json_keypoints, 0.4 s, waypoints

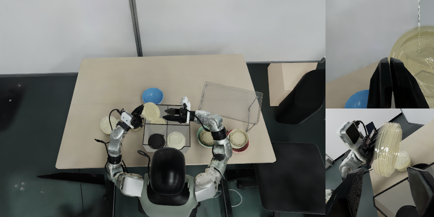R 311 22 278, 11 99 -9, 84 -14 -53, 51. L 348 135 276, 77 -59 24, -59 -80 -11, 3. Camera -122 11 1078, 50 3 -86, 5 -100 -1
{"right": {"points": [298.5, -97.0, 288.2, 281.4, 26.8, 296.5, 341.0, 17.0, 258.7]}, "left": {"points": [255.9, 206.2, 247.2, 341.3, 125.9, 275.0, 354.7, 144.3, 277.6]}}

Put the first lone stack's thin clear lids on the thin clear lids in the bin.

{"right": {"points": [305.6, -67.9, 278.0, 286.0, 54.8, 292.5, 343.5, 48.4, 251.6]}, "left": {"points": [255.9, 206.2, 247.4, 342.2, 127.0, 275.4, 353.9, 143.0, 277.6]}}
